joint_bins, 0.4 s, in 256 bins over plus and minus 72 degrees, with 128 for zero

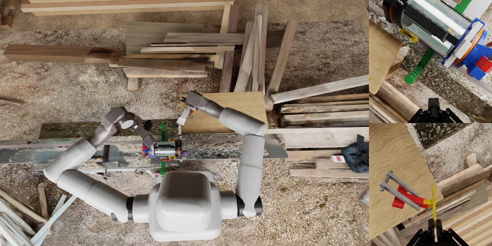R joints 95 14 -115 -68 -7 -6 51, 580 -26 197, 39 12 -91, 39 87 29, 4. L joints -101 61 103 -107 -8 -12 -73, 391 189 263, 5 -24 -97, -56 80 -23, 0. Camera 55 -8 1349, 32 0 -95, -3 -100 -1

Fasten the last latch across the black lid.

137 135 125 111 100 93 109 0 128 128 128 128 128 128 128 0
